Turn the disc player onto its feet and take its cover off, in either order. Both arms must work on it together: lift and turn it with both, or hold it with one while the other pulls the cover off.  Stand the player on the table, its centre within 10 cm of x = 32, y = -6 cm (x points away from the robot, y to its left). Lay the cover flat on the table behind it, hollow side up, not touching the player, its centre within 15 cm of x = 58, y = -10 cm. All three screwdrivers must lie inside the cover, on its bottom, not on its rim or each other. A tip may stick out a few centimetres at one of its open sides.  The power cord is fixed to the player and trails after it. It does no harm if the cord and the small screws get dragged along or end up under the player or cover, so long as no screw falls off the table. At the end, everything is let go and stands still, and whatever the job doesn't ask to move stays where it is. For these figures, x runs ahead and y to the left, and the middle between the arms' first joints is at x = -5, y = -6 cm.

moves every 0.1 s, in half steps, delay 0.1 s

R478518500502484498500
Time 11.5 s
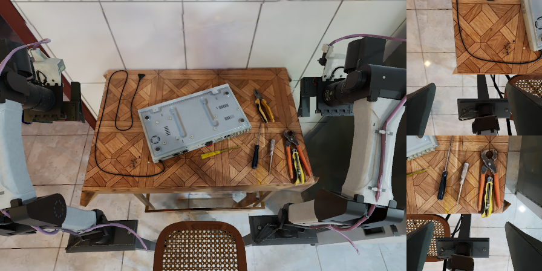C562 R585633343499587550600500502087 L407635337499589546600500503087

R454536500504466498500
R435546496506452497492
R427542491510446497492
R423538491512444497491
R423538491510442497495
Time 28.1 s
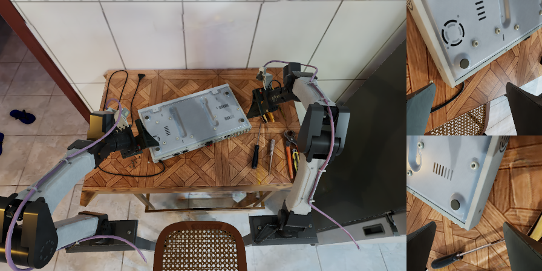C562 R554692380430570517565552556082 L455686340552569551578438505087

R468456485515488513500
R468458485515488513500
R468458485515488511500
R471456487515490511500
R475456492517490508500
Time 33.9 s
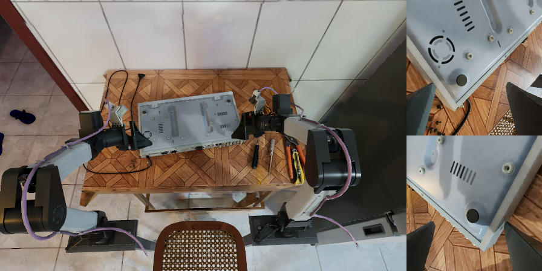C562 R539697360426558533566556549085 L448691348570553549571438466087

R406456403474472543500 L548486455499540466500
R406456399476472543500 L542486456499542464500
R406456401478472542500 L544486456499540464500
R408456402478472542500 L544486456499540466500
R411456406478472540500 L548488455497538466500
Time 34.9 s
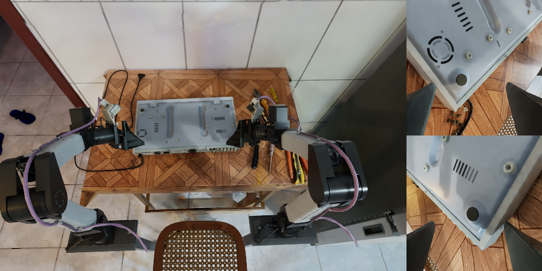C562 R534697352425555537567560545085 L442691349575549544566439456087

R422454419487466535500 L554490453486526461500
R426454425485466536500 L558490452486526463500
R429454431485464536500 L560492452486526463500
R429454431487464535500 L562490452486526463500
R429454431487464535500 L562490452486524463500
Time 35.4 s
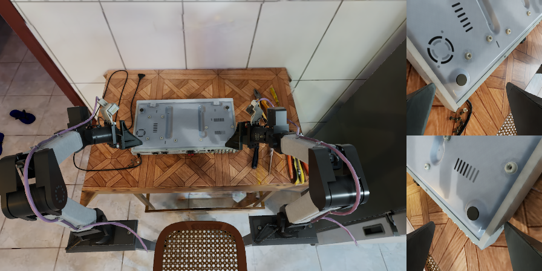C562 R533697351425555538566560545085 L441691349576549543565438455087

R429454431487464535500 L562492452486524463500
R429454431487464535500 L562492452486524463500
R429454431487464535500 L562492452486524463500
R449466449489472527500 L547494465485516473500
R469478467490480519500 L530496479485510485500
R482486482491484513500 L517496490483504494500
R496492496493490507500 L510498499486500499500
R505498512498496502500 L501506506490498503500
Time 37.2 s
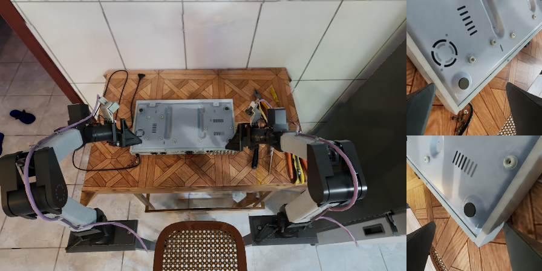C562 R533698349422555531563564544083 L440692351574552543567440457087

R509494513 L505548463486502497500
R509494513 L505538469488502497500
R507494511 L505530473492502497500
R505494510 L505530473492502497500
R501494510 L505530473492502497500
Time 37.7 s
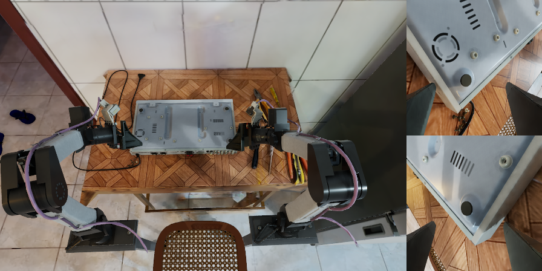C562 R534698349422554532563564544083 L440695348574553542567438459087

R501494506 L504522480492502497500
R500496504 L503514488496502496500
L503506494
L504500496
hold
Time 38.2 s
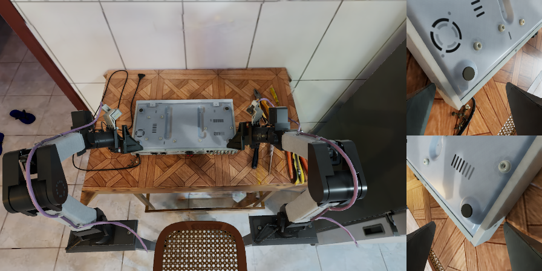C562 R534698350422554532563563545083 L440698346574554540567437461087

hold
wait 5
R481492492498496504500 L524490494497504490500
R460486484499490510500 L543482488496510482500
R449474473496484517500 L558470478495514472500
R442466461494478523500 L572460471495522464500
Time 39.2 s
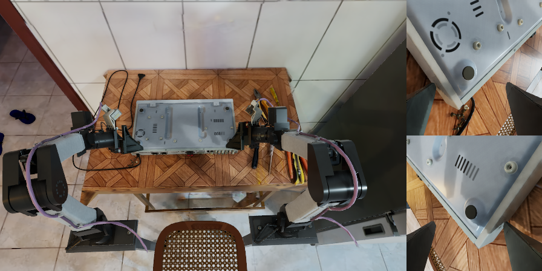C562 R534697350422554532562564545083 L441698346575553540566436461087

R432438462501468534500 L578434474500528456500
R422410461506458544500 L584408478507536445500
R424396457507452550500 L582392478512540439500
R425382453508446558500 L580376480518544434500
R425386449507446556500 L578380480518542436500
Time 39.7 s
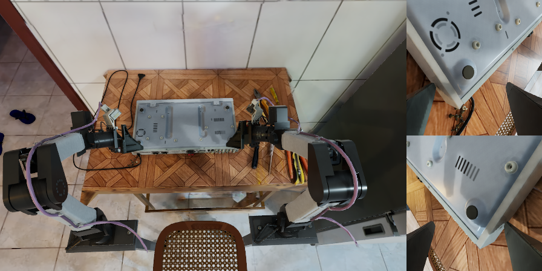C562 R534696352421553533562564545085 L441696346578549539562433460087

R424386443506444560500 L575380483518542436500
R424384437502440562500 L569378485518542436500
R423390435500442560500 L569384485518538440500
R426386437502442562500 L566382492522536440500
R430382436504442564500 L562378494522534438500
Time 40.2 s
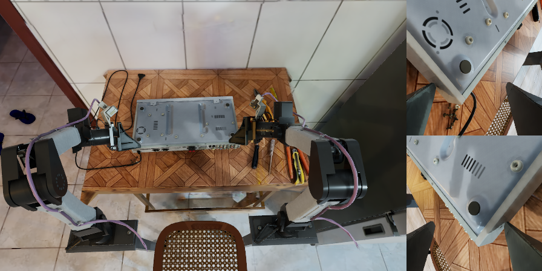C562 R536692353417547530556567549085 L441692346584542534554429455087

R428386437502444562500 L562382496522532440500
R432378436506444562500 L560376498522530440500
R430386436504446558500 L562384496521528446500
R434376438506446562500 L558376500521526444500
R432386436506448558500 L558386500519522446500
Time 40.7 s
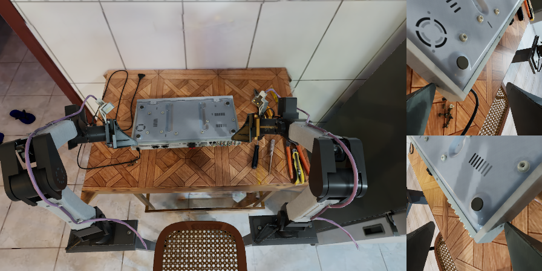C562 R537687354413541526549569553085 L440686346589535530546425452087

R436366438503452554500 L562366502515520450500
R434376436503454550500 L562374500514518454500
R432384438505456552500 L562382498516518456500
R436368442507460548500 L566364496512518457500
R436370440507460548500 L566364494512518457500
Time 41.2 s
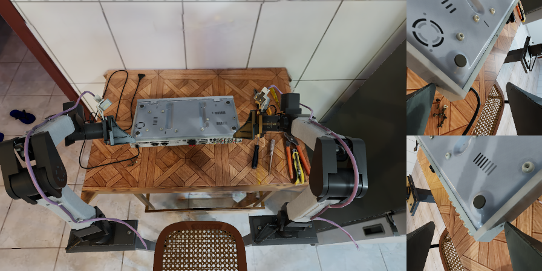C562 R537683354411540524546571553085 L440683347590533529543423453087

R436374440509460547500 L566370494514518458500
R440360441509460547500 L570354493518520458500
R440366439506460546500 L569360491516520458500
R438372442511460547500 L567366491518520460500
R440360441512462545500 L569352491520520460500
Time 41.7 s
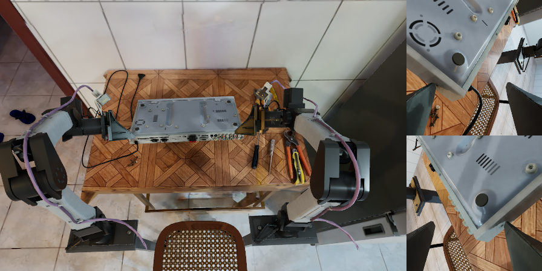C562 R538676355411539524546571553085 L441676348590533528543422453087

R440368439508462545500 L569360489518520460500
R438374440510462545500 L567366489520518460500
R435364448513462547500 L570354495522520460500
R435372446508460545500 L569362491518520458500
R434378442508460545500 L569368487518522458500
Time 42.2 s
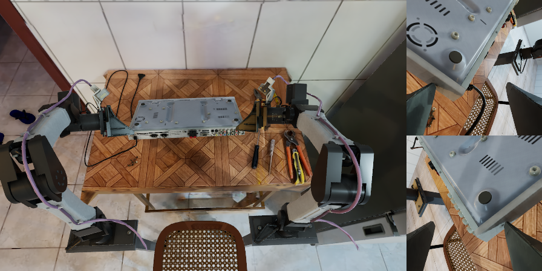C562 R538671356411538525546571554085 L441671350590532529543423452087

R433368446508460545500 L573354491520524458500
R432376444508460545500 L573362489520524458500
R432382440506460546500 L571370487520524458500
R429376449508458543500 L574364493522526460500
R429380447506458544500 L574368493522526460500
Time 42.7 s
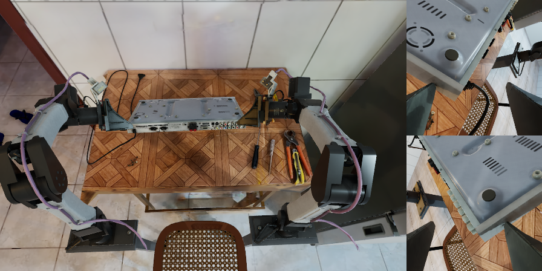C562 R539666358411537527546569556085 L441666352590532529543424450087

R429386447508458543500 L573374491520526460500
R425386453508456543500 L574372495520528460500
R421378471512456541500 L575362511524528461500
R421384467512456541500 L575370507522528462500
R419390472512456539500 L577376509518530462500
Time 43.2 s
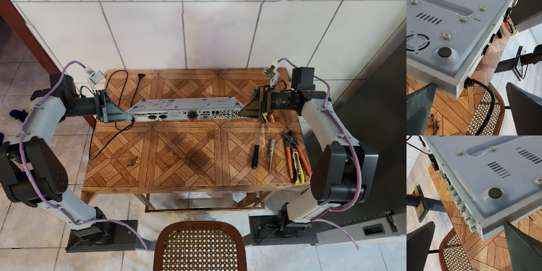C562 R539657365411535530546564562085 L441657359590530532544431442087

R417402472510456537500 L577388509517532464500
R415404478511454535500 L580390512521532466500
R415414472511454533500 L581402506519532468500
R414426460507454531500 L580412494513532469500
R413432452507454531500 L581420488509534471500
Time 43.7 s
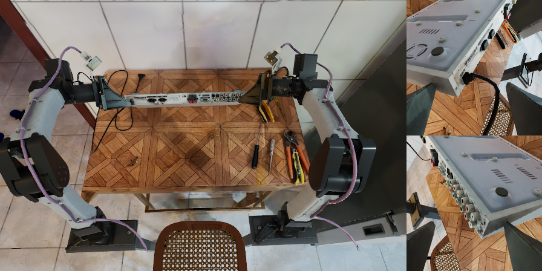C562 R539651373411532532545560566085 L441651367590526535543435438087

R413436452507454529500 L581424486511536473500
R411438450505454530500 L583426486513536473500
R411440450505454530500 L583430484516534474500
R411442448505454528500 L585432484516534474500
R409444449503454528500 L585434482514534475500
